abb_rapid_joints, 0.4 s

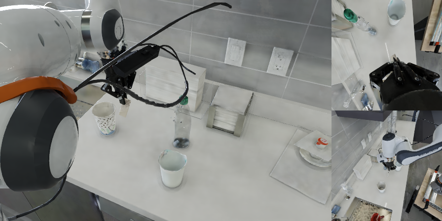R joints 7 6 28 -104 -8 108 -56, 500 307 403, 2 -8 -100, -100 -6 -2, 6. Camera 91 -242 950, 56 50 -66, 67 -74 0
MoveAbsJ [7.1,5.8,27.6,-103.7,-7.9,108.3,-56.2], vmax, fine, tool0;
g_MoveTo 6.4;

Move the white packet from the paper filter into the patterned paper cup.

MoveAbsJ [13.3,15.8,29.3,-90.2,-12.9,100.1,-44.0], vmax, fine, tool0;
g_MoveTo 0.0;
